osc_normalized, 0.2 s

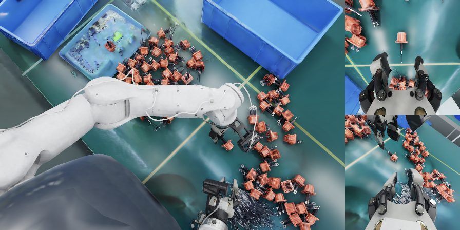R 366 -122 126, 87 32 -38, 45 -83 33, 30. L 481 1 86, 2 -21 -98, -100 4 -3, 66. Camera 198 -28 1040, 21 21 -96, 70 -71 0

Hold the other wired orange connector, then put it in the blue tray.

[0.000, 0.000, 0.000, 0.000, 0.000, 0.000, 0.50, 0.002, -0.048, -0.009, 0.007, 0.020, -0.023, -0.10]
